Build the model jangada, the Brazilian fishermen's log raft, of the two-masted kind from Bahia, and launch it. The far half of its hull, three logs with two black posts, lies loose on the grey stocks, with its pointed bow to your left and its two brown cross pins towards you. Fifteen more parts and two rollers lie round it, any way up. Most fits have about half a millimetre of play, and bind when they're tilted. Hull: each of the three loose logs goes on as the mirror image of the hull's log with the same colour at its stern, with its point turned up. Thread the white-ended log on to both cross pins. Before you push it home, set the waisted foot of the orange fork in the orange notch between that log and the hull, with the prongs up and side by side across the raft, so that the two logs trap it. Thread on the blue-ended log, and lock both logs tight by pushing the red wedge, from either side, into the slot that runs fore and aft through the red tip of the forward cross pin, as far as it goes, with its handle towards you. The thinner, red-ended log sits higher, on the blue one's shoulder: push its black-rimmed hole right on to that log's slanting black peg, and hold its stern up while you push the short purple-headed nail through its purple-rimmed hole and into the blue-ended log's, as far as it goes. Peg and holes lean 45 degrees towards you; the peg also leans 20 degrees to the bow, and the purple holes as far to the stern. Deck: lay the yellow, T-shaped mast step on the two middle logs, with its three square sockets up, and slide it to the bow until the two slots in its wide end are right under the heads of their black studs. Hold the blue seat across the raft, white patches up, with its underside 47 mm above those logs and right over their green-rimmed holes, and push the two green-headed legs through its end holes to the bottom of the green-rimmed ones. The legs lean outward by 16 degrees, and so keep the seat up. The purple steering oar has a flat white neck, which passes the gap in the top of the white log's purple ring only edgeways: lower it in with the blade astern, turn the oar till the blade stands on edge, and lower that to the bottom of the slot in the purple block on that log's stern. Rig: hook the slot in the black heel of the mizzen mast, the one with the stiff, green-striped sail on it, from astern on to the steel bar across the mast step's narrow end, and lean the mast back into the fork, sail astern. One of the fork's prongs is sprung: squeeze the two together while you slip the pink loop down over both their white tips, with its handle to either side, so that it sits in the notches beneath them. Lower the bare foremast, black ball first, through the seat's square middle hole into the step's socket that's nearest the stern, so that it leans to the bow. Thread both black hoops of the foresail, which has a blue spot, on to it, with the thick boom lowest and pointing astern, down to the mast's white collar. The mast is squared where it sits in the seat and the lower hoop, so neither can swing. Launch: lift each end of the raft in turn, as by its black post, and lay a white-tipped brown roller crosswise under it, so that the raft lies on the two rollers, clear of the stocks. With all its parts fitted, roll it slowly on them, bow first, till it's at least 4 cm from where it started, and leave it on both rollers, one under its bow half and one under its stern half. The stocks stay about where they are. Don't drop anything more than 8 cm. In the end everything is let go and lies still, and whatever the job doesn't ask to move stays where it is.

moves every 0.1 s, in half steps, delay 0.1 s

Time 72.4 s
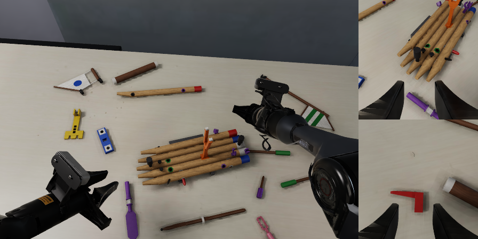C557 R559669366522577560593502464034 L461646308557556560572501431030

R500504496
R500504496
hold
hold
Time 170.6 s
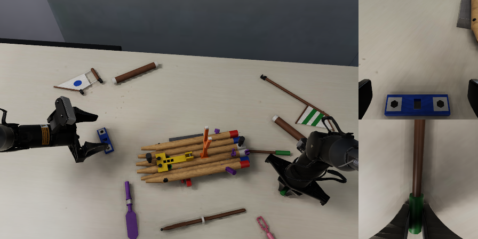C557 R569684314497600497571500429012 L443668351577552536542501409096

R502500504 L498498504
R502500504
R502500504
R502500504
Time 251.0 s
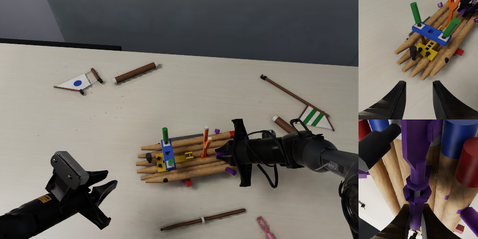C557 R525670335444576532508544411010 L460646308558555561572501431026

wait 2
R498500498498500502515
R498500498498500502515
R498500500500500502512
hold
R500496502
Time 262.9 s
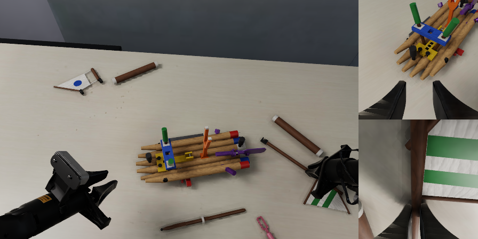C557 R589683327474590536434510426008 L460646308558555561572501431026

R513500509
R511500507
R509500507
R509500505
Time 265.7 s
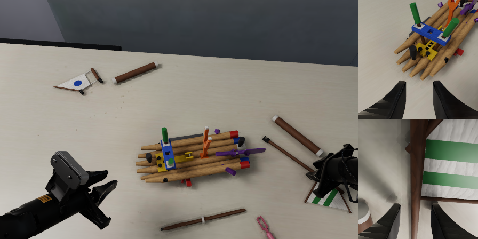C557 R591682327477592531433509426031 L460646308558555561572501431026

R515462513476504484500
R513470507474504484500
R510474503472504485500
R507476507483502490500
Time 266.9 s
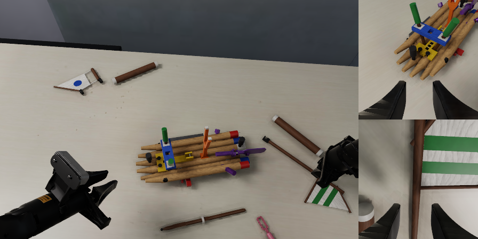C557 R593678326487599511433500426031 L460646308558555561572501431026

R500496502
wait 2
R498502502
R498506500502502502500
R496518500
R494526501
R494526501502502502500
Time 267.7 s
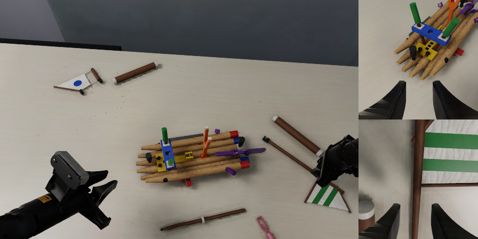C557 R592678326487598512433500426031 L460646308558555561572501431026

R496528500
R496528500
R496530498
R496530498
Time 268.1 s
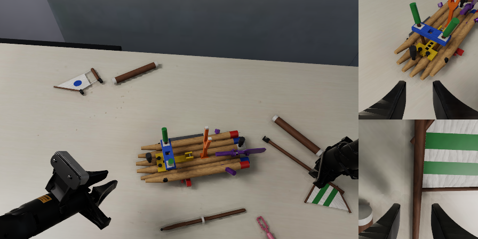C557 R592681327487598513432501427031 L460646308558555561572501431026

R498526498
R500518498
R500512498
R500510498
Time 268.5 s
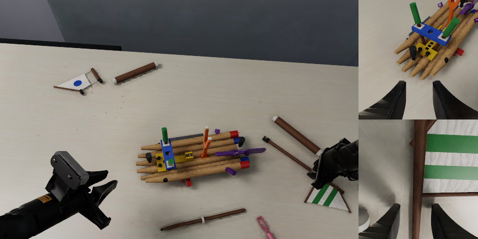C557 R592683327487598513432501426031 L460646308558555561572501431026

R500510498
R500510498
R498510498
R498510498
R500508500
R500506498498500500469
R500504498498500498469
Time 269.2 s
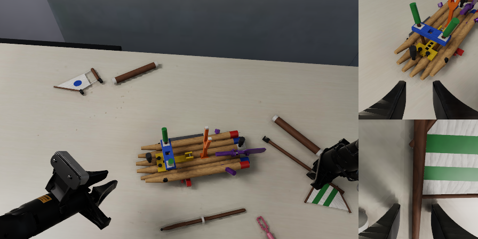C557 R592684327487598513432500426023 L460646308558555561572501431026

R500502500500500498484
R500500500500500500493
R500500498500500500493
R500500500500500500493
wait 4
R498490502502500500493 L506508497474486484500
R497480506504498502493 L512516495451474469500
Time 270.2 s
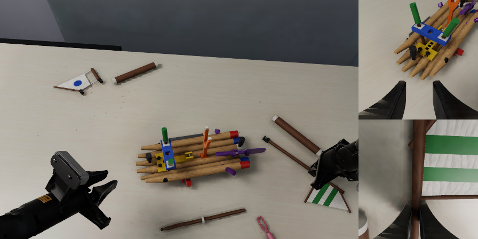C557 R592684327487598513432500426008 L460647308558555560573498432026

R489456511508494503493 L515520492434464458500
R482434516511492505493 L519516490431462455500
R480430544527474493493 L519514490429458453500
R483436570542456480493 L519512492431458453500
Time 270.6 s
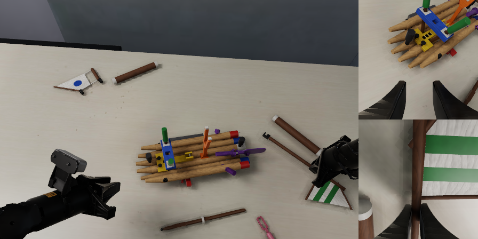C557 R591679328486598516434503425008 L461651307558563551580464453026

R487440590551446465493 L519510492431458455500
R492440597556444456493 L521510492433458454500
R491438591553446450493 L519512490433458456500
R491436587551446449493 L517514490431456457500
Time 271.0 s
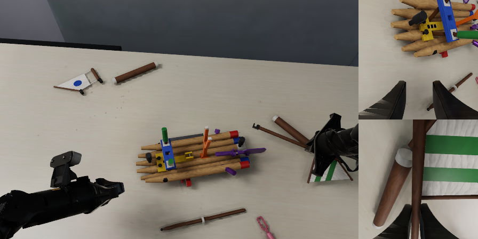C557 R588670343496591540466537414008 L463656306562567541573432499026

R490432583547450443493 L517512490432458459500
R492428579546452439493 L519508490434458458500
R489420571544454433493 L519508490434458458500
R487416566541456430493 L519508492432458459500
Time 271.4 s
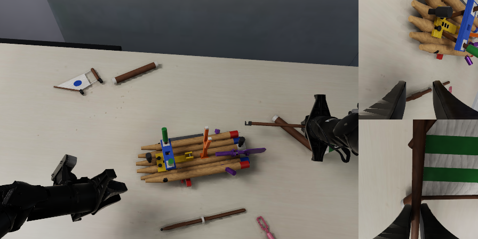C557 R585663355506581559500559419008 L464659305566567533556426538026

R480406560541460430493 L515506492453472471500
R473400555541460426493 L511502491474486483500
R465392548541462424493 L507500491489496491500
R462386540540466422493 L505498491495500494500
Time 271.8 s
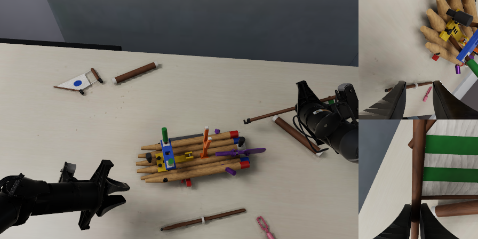C557 R580650365517559579547565441008 L466660304570565529537432563026

R456382526540474420493 L505498493
R451380517538476418493 L505498493
R442378500536482418493 L503498494
R431378489534484416493 L502500496
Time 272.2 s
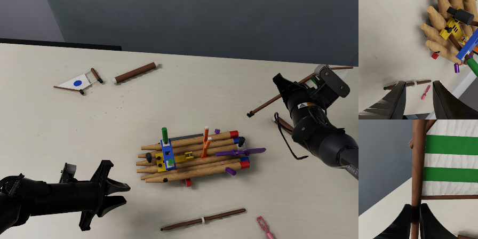C557 R572636369522537590577549461008 L466660304571564528536432564026

R409386471532482422493
R390394461529480431493
R372418451523474453493
R364438447517470472493
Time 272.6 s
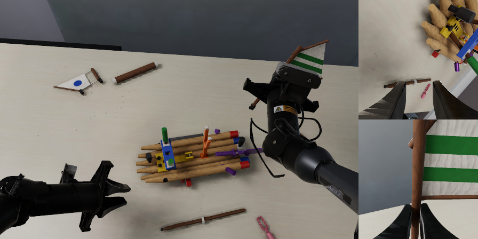C557 R555621364519514597596518479008 L467660304572564527536432564026

R359458440513466489493
R361466436510464497493
R364470425508460499493
R365470419508460501493
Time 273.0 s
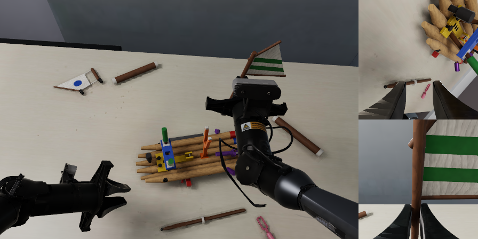C557 R530617354499508600599510500008 L467660304572564527536432564026

R372480410506460499493
R378488404504460500493
R434530428497480492493
R488566457492500485493
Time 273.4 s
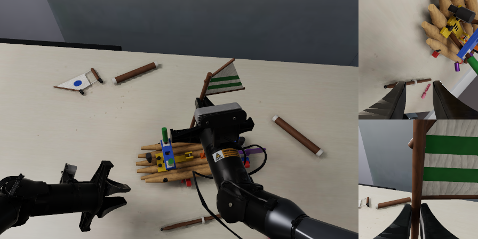C557 R508617339475509596597509524008 L467660304572564527536432564026

R529576485490516483493
R542574500490520483493
R532542503497514488493
R516514502501508494493
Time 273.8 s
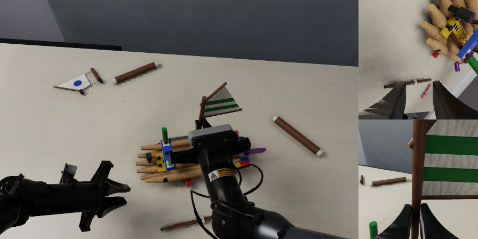C557 R510630335481517597598502519008 L467660304572564527536432564027

R506496503
R502490504
R500490504
R500490504
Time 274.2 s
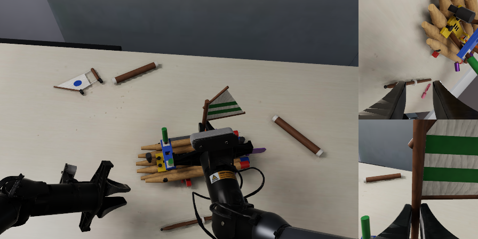C557 R512632335483518597599500517008 L467660304572564527536432564027

R500492504
R500492502
R498494502
R498494502
